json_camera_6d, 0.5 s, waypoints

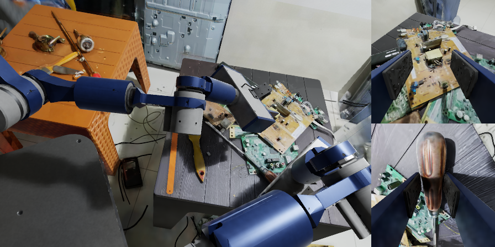R 233 149 575, 16 36 92, -73 67 -13, 30. L 215 -45 626, 68 8 73, 40 80 -45, 51. Camera 567, 8 -54 -84
{"right": {"position": [0.233, 0.149, 0.575], "rotation": [0.665, 0.650, -0.369, -0.729, 0.671, -0.131], "gripper": 0.030}, "left": {"position": [0.215, -0.045, 0.626], "rotation": [0.618, -0.596, -0.512, 0.397, 0.799, -0.452], "gripper": 0.051}}

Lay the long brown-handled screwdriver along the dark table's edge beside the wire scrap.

{"right": {"position": [0.233, 0.149, 0.575], "rotation": [0.664, 0.651, -0.368, -0.730, 0.671, -0.129], "gripper": 0.000}, "left": {"position": [0.233, -0.049, 0.622], "rotation": [0.561, -0.661, -0.498, 0.499, 0.751, -0.434], "gripper": 0.051}}
